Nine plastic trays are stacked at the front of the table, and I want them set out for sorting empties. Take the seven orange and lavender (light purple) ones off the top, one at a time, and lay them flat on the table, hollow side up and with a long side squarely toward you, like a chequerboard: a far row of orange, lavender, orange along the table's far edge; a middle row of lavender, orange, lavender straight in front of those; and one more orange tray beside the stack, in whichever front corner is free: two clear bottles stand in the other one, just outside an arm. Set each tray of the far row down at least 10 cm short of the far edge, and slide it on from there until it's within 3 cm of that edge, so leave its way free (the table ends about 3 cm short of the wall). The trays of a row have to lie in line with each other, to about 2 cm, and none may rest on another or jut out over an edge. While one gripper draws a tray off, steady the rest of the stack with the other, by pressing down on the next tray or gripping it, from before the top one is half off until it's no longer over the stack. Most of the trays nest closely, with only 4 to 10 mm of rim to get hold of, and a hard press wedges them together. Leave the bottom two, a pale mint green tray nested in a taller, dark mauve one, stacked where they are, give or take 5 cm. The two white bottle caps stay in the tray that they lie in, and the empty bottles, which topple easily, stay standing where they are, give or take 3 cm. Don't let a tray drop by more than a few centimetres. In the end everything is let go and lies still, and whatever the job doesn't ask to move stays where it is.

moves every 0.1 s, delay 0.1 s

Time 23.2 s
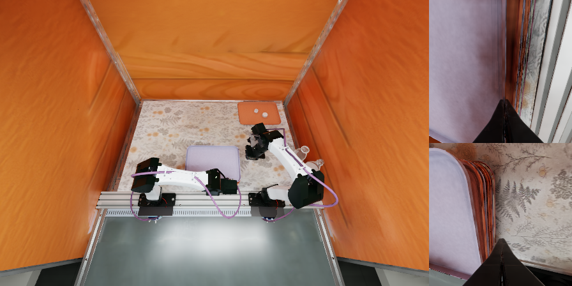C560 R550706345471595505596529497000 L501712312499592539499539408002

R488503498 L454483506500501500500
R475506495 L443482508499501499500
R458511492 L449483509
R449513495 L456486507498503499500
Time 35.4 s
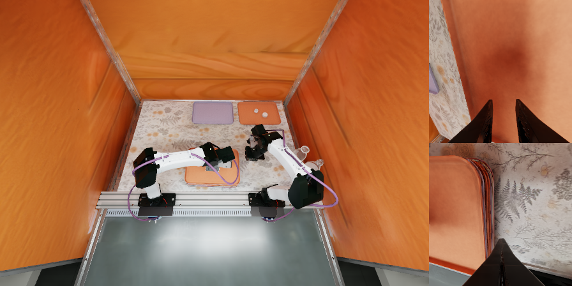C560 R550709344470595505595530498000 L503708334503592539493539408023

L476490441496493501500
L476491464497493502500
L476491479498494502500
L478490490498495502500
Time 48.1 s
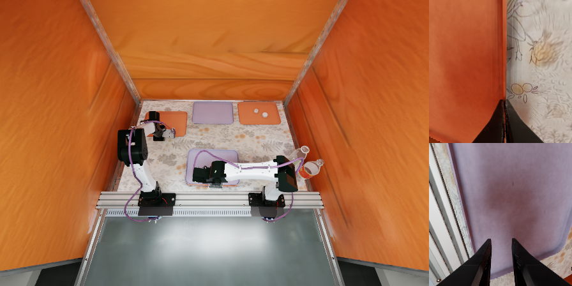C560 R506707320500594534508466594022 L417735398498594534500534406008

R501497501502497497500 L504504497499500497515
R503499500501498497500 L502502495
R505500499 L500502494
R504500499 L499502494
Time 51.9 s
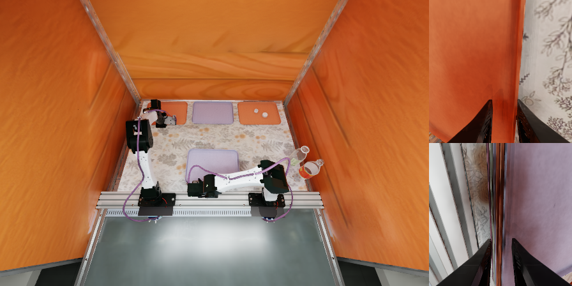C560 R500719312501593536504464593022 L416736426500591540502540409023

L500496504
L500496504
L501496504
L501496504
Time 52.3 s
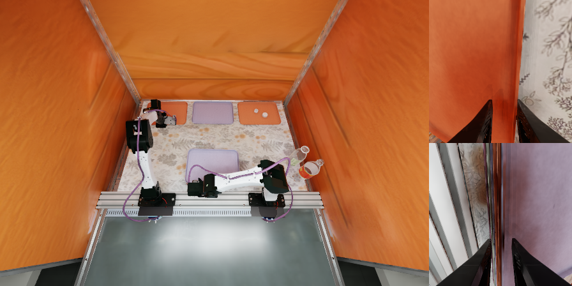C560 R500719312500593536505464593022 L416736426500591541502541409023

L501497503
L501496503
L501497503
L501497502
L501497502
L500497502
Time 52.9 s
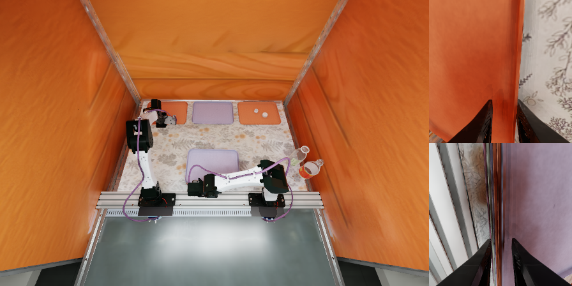C560 R500719312501593536505464593022 L416735426500591541501541409023

L500498502
L500498501
L500498501
L500498501
L500498501
L500498501
L500498501
L500498501
L500498501
L500498501
L500498501
L500498501
R501500500500499499478 L500492497
R501500500500499499478 L500485494
R501500500500499500494 L501468491
L502450489499498500500
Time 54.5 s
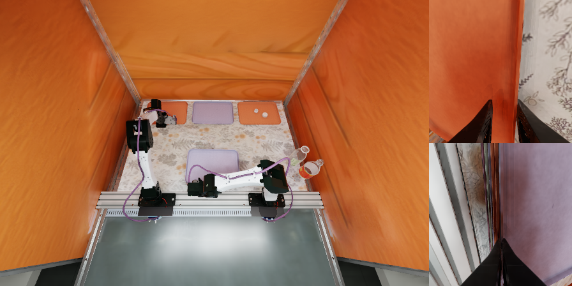C560 R500719312501593536505464593002 L416735426499591541501541409023

L511444465493486498489
L521446444487473496489
L530459421481463493489
L531475406476457490495
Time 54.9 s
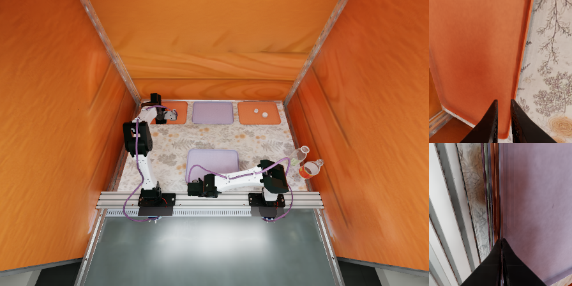C560 R500719312501593536505464593002 L423716419497591540518540410008

L527492397473453487493
L523500394473451485500
L524503395475449483500
L528501398478449481500
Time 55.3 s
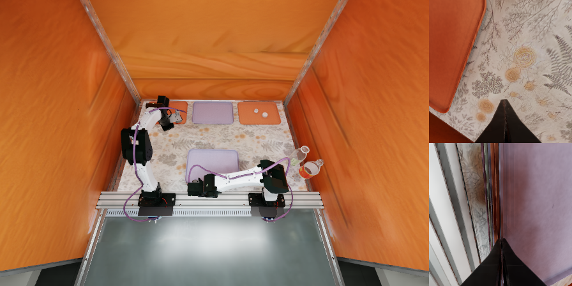C560 R500719312501593536505464593002 L434713394498598521559518421000

L532500401480449478500
L536500402481450476500
L538500405482451476500
L539500408482451476500
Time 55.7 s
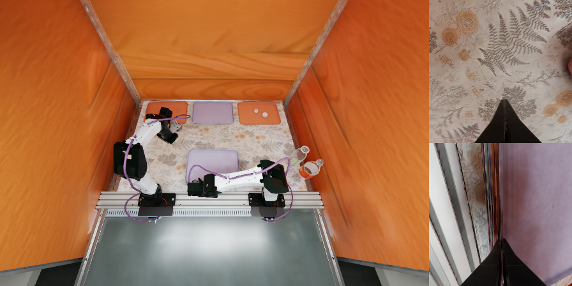C560 R500719312501593536505464593002 L444712368511599512590495456000

L534500419483456478500
L529500431483461480500
L518501454486473486500
L510502471488483491500
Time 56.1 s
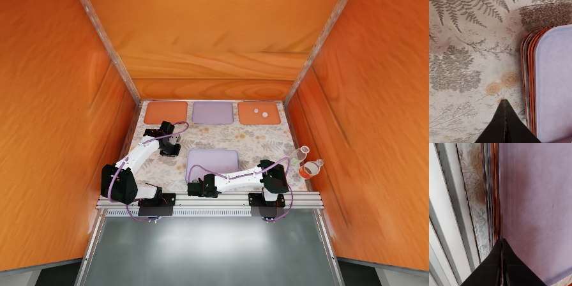C560 R500719312501593536505464593002 L453710349526596511596475491000

L504504481490491495500
L502505482491496497500
L501505483492498498500
L500505483493499499500
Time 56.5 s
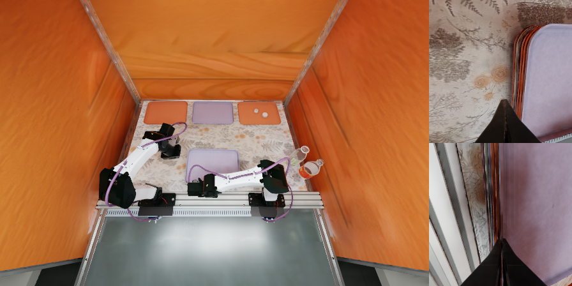C560 R500719312501593537505464593002 L455710348528595510596471500000

L500504486494500499500
L499502489496501500500
L499500492
L499500495
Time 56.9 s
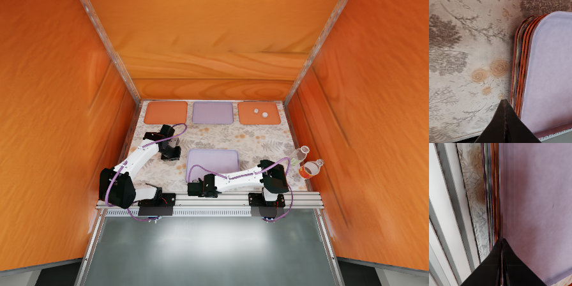C560 R500719312501593537505463593002 L455711345529595506596471502000

L500500497
hold
hold
hold
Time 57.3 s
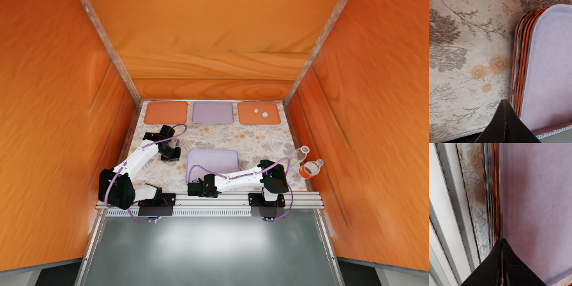C560 R500719312501593537505463593002 L455711344529596505596471501000

hold
R500492499501500500499
R500483500503500499499
R500477500504500499499
R500470501505500499499
R514472505505500500499
R525476508504500502499
R541478511503500503499 L512504499
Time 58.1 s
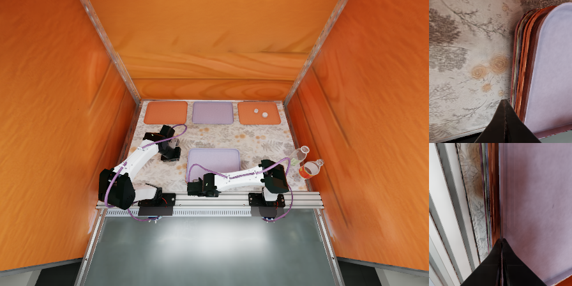C560 R504717312504593537503463593002 L455711344529596505596471501000

R551478514502500503499 L525508498
R546479515502500504499 L541513497
R539482514501500503499 L549516502501496500500
R521486508 L544523508503493500500
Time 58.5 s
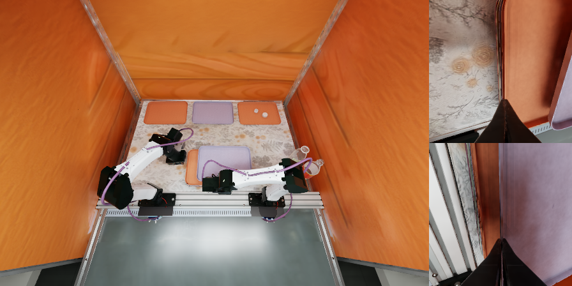C560 R519714315503593536504464593002 L464713339530595500595470496000

R509488504 L535527512504491500500
R500490502 L522527515505491500500
R499490502502500502499 L516525516506492500500
R499490502502500503499 L511518516506494499500
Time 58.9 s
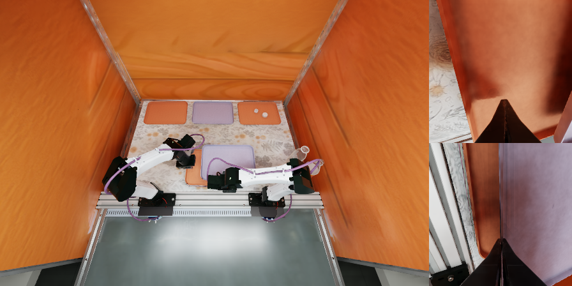C560 R522713317503593536503464593002 L474722337529596498596471499000

R499490502502500503499 L508513514506495499500
R499490502502500503499 L505509513506496500500
R499491502502501502499 L503509511505497500500
R498493502 L501508511504497501500
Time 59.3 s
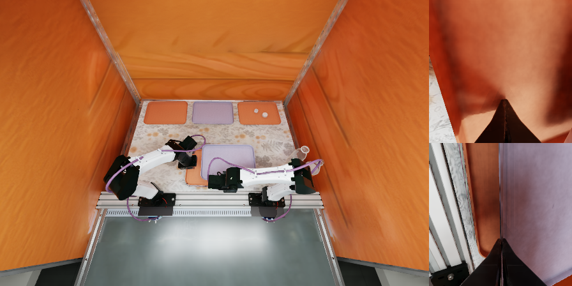C560 R523712316502593536504464593002 L476724338531595501595469500000

R497495502 L500508510504498501500
R495495502 L500508510504498502500
R496496502 L500508510504498502500
R497498502 L500508510504498502500
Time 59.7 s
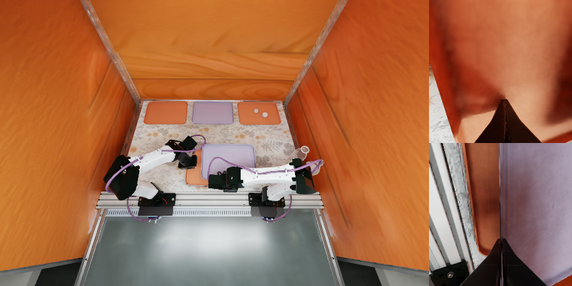C560 R523711317502593537504463593002 L476724338531595501595469500000

L500508510504498502500
L500508510504498502500
L500508510504498501500
L500508510504498502500
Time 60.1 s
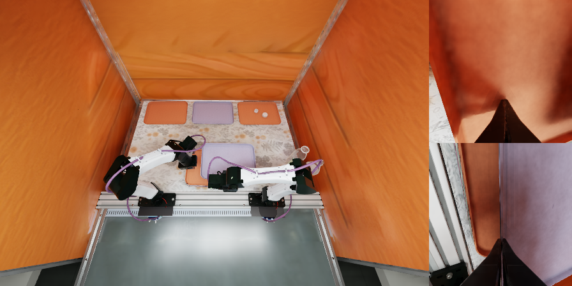C560 R523710317501593538504462593002 L476724338531595501595469500000

L500508510504498502500
R505501507 L500508510504498502500
R510500513 L500508510504498502500
R519500523499498500499 L500508510504498502500
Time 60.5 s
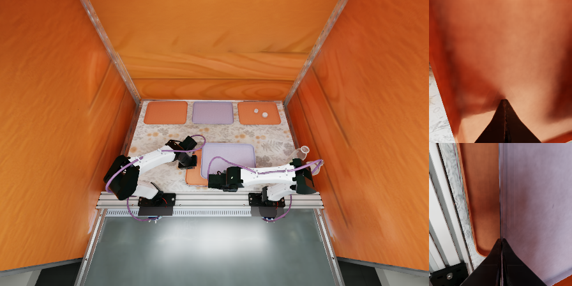C560 R523710318502593538506462592002 L476724338531595501595469500000

R527501530499497500499 L500508510504498502500
R532503535499495500499 L500508510504498502500
R531505537499493500499 L500508510504498502500
R528505538498491500499 L500508510504498502500
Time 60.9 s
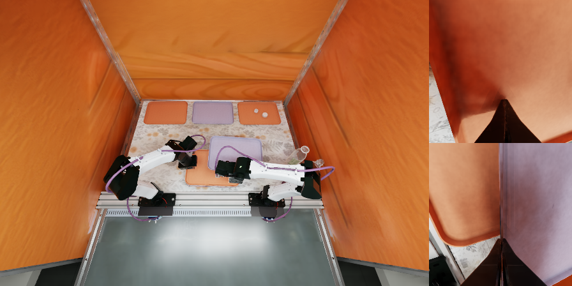C560 R535708331505592538511462592002 L476724338531595501595469500000

R525506538498489501499 L500508510504498502500
R523506539497488502499 L500508510504498502500
R522506540497487504499 L500508510504498502500
R523505544498487505499 L500508510504498502500
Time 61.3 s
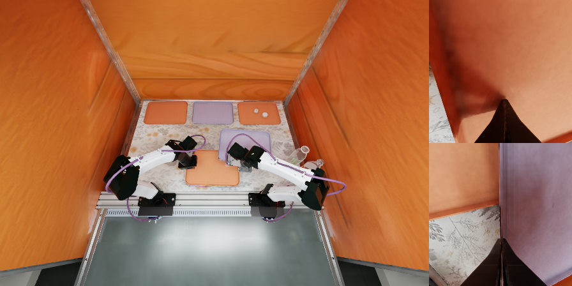C560 R547708343509593536512463592002 L476724338531595501595469500000

R523505547499486506499 L500508510504498502500
R525509547501485506499 L500508510504498502500
R527513549501484506499 L500508510504498502500
R527520544502484506499 L500508510504498502500
